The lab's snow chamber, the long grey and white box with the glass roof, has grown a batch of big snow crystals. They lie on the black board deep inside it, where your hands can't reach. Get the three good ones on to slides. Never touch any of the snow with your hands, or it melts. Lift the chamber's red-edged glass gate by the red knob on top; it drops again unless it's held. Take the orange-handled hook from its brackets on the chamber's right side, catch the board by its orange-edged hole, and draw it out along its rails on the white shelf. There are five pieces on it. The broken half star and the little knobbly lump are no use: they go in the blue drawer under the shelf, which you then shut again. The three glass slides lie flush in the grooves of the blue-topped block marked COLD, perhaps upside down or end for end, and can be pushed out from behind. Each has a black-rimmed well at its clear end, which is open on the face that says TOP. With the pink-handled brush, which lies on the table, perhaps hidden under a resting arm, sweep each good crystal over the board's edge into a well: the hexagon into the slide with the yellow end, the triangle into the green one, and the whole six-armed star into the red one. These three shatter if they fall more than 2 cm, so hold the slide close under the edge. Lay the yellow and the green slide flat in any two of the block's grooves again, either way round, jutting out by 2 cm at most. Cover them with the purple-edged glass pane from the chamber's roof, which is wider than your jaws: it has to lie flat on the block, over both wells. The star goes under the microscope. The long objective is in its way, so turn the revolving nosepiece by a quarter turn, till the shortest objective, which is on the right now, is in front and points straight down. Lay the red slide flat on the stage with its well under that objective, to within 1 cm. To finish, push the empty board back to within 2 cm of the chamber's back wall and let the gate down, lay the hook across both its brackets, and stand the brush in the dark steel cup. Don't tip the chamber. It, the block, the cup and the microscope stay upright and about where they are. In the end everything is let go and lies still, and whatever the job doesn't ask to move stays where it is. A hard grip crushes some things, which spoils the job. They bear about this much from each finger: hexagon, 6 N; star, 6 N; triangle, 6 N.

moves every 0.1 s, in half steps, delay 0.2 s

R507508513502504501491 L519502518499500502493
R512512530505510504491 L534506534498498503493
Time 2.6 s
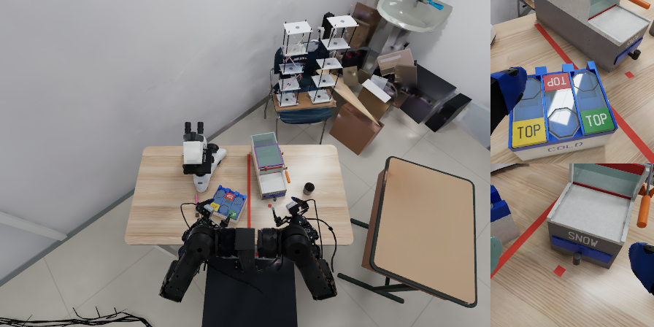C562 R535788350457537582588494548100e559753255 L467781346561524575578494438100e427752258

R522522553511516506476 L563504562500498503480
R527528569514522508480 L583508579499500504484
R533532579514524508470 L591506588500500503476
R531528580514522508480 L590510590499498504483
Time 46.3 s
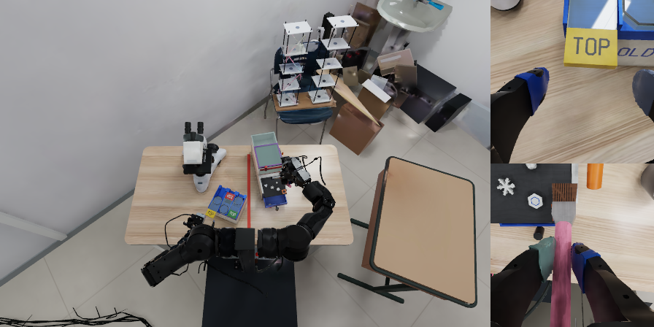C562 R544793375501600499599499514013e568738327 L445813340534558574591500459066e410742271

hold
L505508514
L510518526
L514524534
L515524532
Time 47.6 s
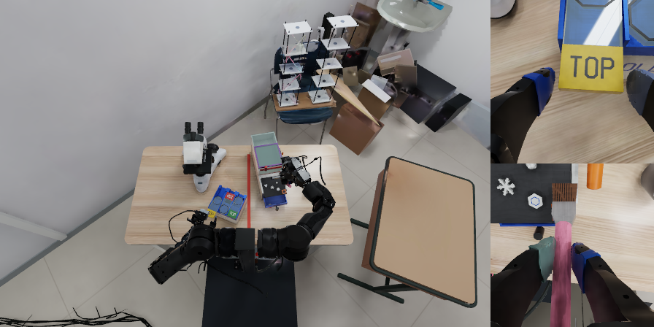C562 R544793375501600499599499514013e568738327 L448817347534557575591500458057e413749273

L500500500500500500460
L500500500500500500460
L500500500500500500460
hold
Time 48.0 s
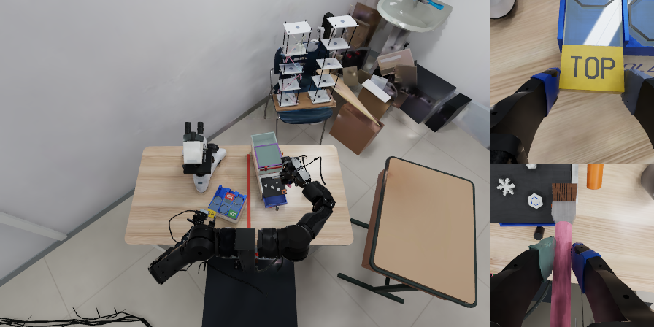C562 R544793375501600499599499514013e568738327 L448817347534557575591500458046e413748273

hold
L500478500
L500458500
L502444501
L503440502
L527462498502508501490
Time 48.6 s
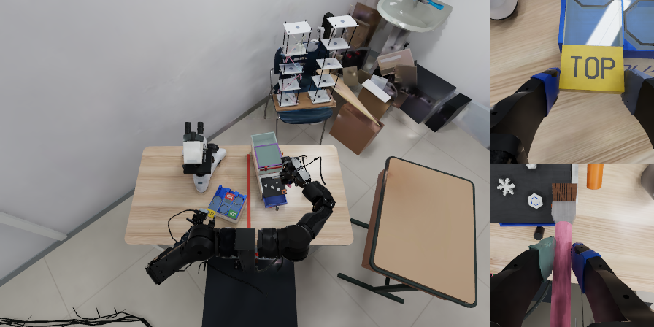C562 R544793375501600499599499514013e568738327 L448811346534558574591499459046e411746273

L555480495502516501490
L594488490502524501490
L621484488503530502490
L635484486504532498490
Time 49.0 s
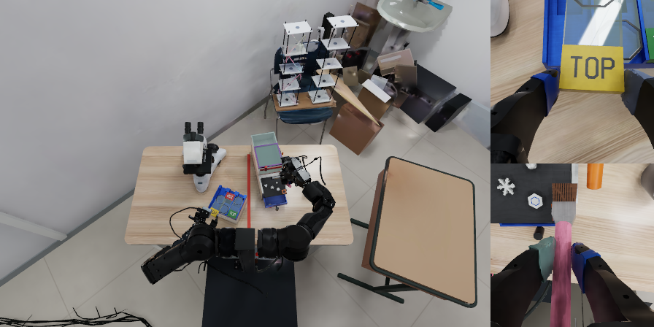C562 R544793375501600499599499514013e568738327 L457807344540559570586502449046e411745274

L633488489504532498490
L631500491503532500490
L635506493502532497490
L630520502501530496490
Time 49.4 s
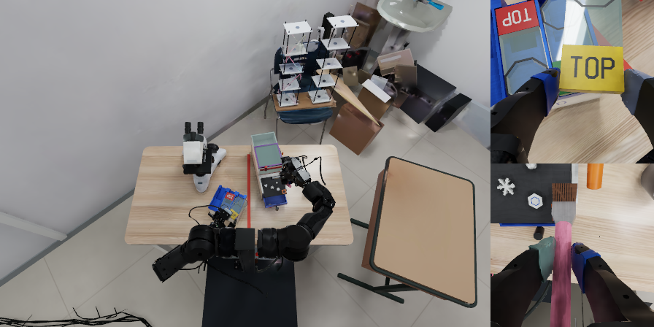C562 R544793375501600499599499514013e568738327 L483807341554559560572504431046e418756277

L622532509500528497490
L615540528500520497490e593558547
L609546542499516494490e598548553
L583538547499508494490
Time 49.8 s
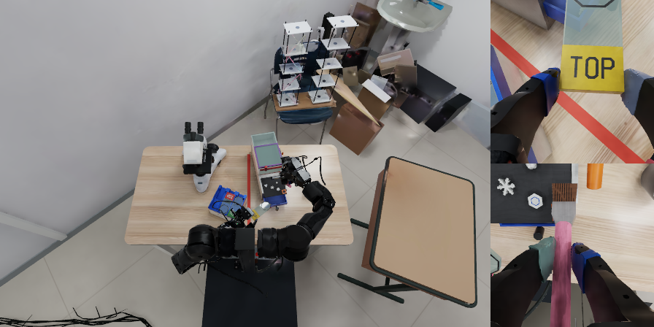C562 R544793375501600499599499514013e568738327 L508812343566558548557503418046e432768285

L555530543
L526514525
L508504509
hold
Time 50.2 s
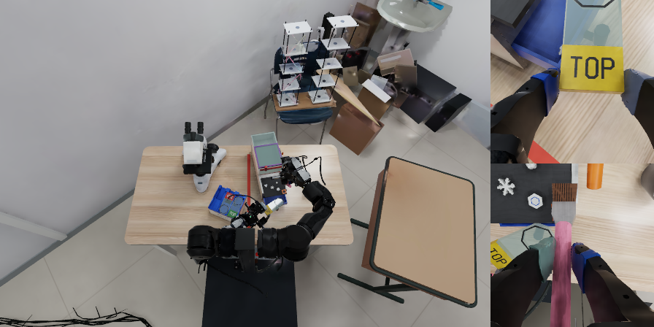C562 R544793375501600499599499514013e568738327 L521819350569557546555501416046e444773292

hold
hold
hold
hold
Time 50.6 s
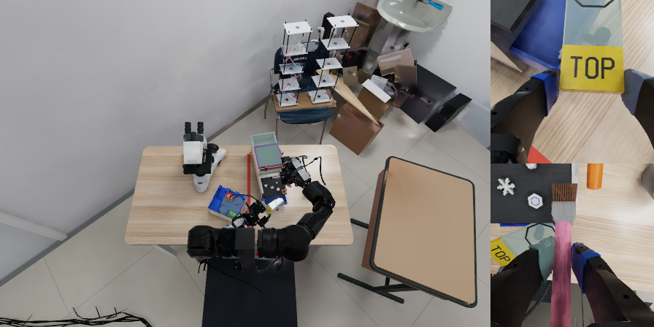C562 R544793375501600499599499514013e567738327 L521819350569556546555501416046e446774293

R490504497 L500500513498498499490
R480508497 L499500524498494499490
R464514495 L499496524500494500490
R453520492 L498492519
R465524490 L499490512
R483524492 L498488509
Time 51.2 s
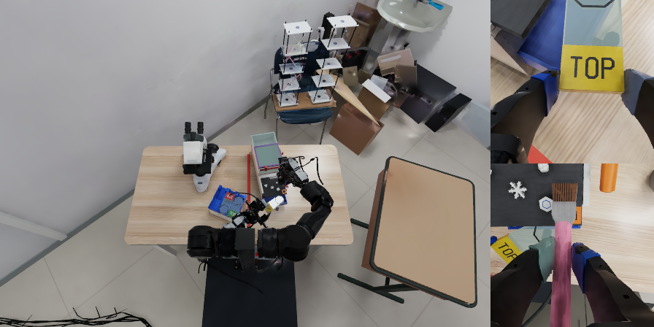C562 R538795374501600499599500514013e566739327 L521819353568557546556501417046e446774295

R498524493 L501490506
R502526494 L499496504
R504518495 L498498503
R502508497
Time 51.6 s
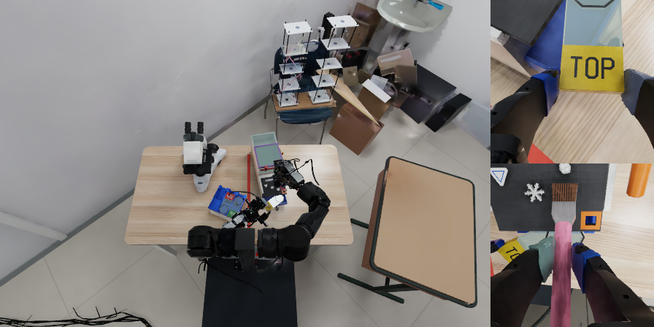C562 R536799374500600500599500515013e564741328 L521817354568556547556501417046e446774295

R503502487
R505502471
R507502462
R512502461
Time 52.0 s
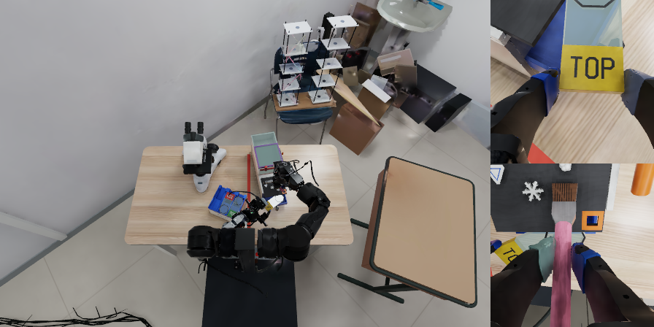C562 R535800371500600499599500515013e565742326 L521817354568556547556501417046e446774295

R510502465
R510502465
R507500468
R506498469 Le493498509
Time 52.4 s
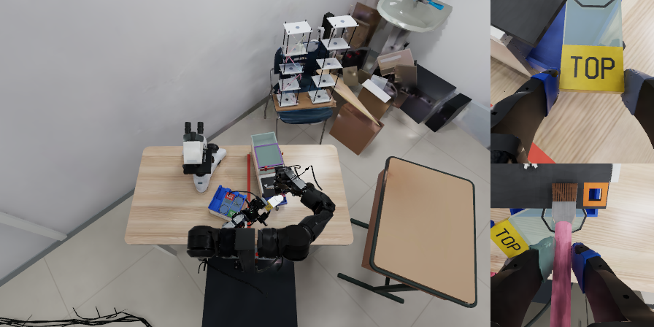C562 R537800364501600500599499516013e569742322 L521817355568556547557501418046e446774295

R505498481 Le493498509
R505500494
R503484510
R502466520
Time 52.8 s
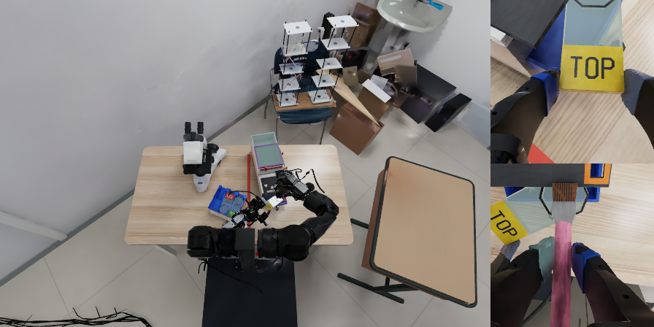C562 R537800361501600499599499516013e572741320 L521817355568556547557500418046e446774296

R527464531
R549472535
R552484525
R548488520
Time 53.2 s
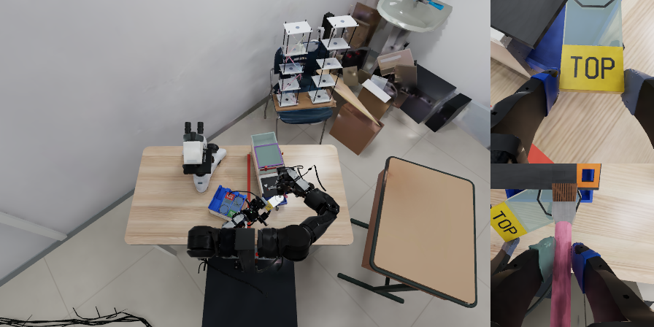C562 R541795364500600498599500517013e572740321 L521817355568556547557500418046e446774296

R524494511
R511496506
R503496502
R502496501
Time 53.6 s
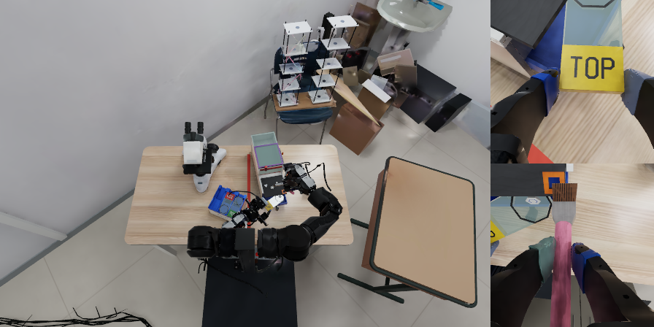C562 R547794366501600498599499515013e573738320 L521817355568556547557500418046e446774296

R502496501
R503498502
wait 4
R496498518 L503504487
R490498535 L505506474500498500490
R480498565 L485494451
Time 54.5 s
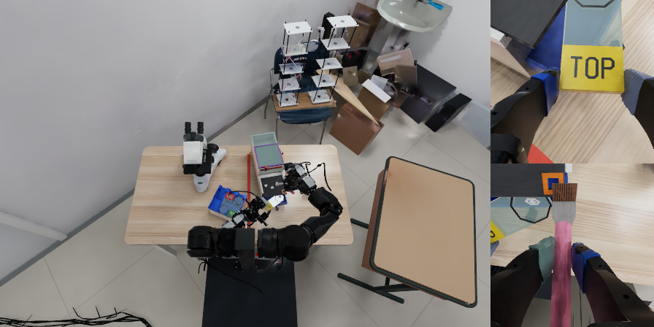C562 R548794367501600498599499514013e572738322 L521817354568556547557501418046e445773295

R472500582 L465484435498498499490
R474498573 L427470438501492498490
R477498556 L401462445501488498490
R488500529 L381462468502482501490
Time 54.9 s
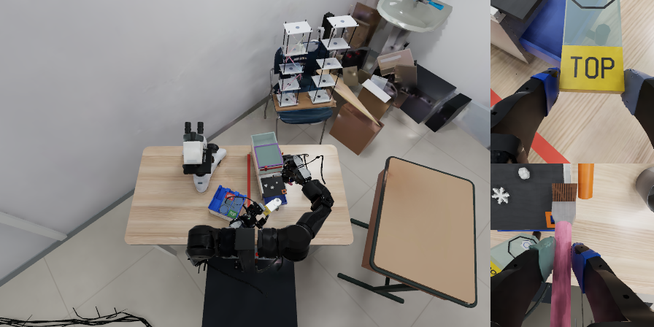C562 R544793382500600498599500514013e564738330 L511813343567555551560501420046e435769286

R494500511 L377464483500476500490
R497502500 L374472499500472500490
L371484503499470502490
R498504499 L369494512499470502490
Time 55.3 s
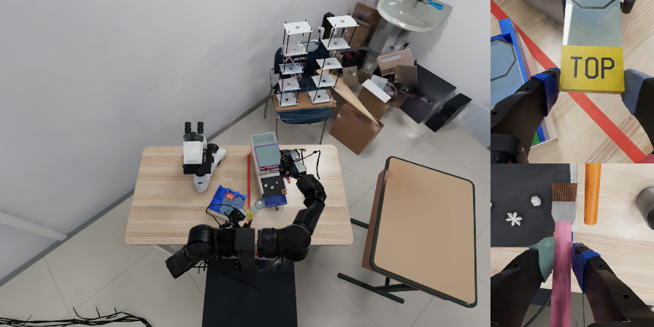C562 R543793384500600499599500514013e560737333 L489806341559554561572500430046e421759278

R498504499 L369502515498470503490
L367514518496468505490e476454479
L365522517495468504490e488466480
L390526511495476504490
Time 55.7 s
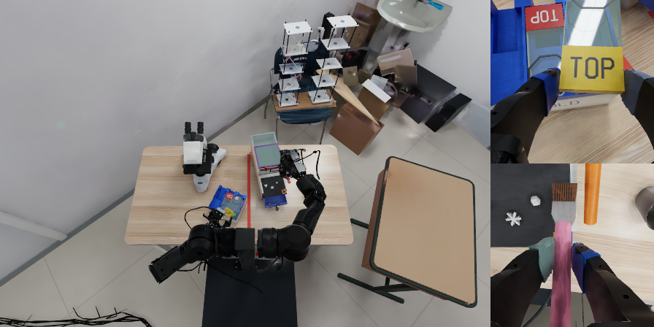C562 R543793384500600499599500514013e560737333 L464805345544553572586500448046e412748274

L415522508496482505490
L459514501496492502490
L484508498
L498506496
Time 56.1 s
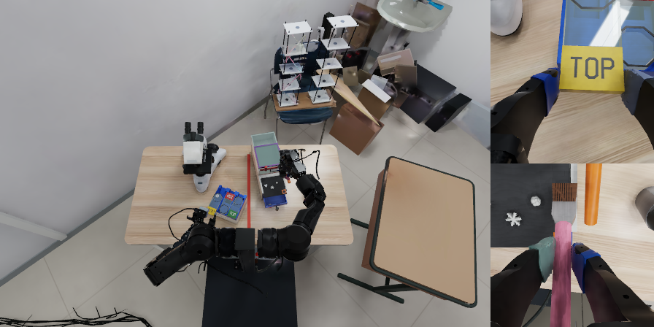C562 R543793384500600499599500514013e559737333 L447808348533555577592500461046e411744272

L498504496
L498506493
L498504496
hold
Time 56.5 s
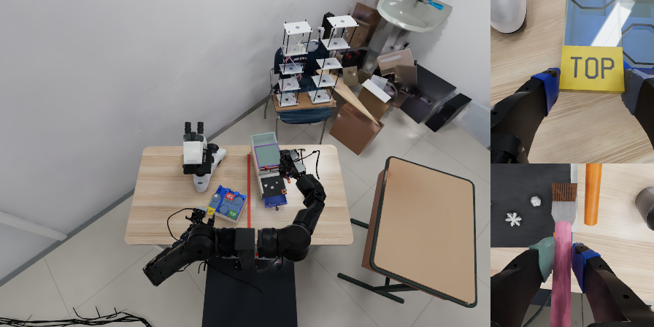C562 R543793384500600499599500514013e559737333 L447809347533555576592499461046e411744272

hold
hold
hold
R490502497 L499508502506500512490
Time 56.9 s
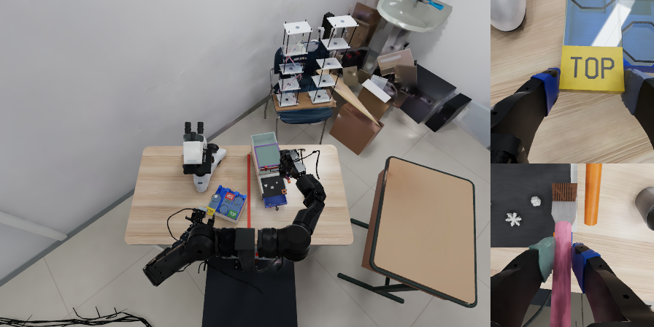C562 R543793384500600499599500514013e559737333 L447809347533556576592499461046e411745272

R480506497 L498512503510502523490
R462514493 L499522502510500526490
R452520490 L499526504512500524490
R465522490 L503524502506500512490
R483522492 L506516499
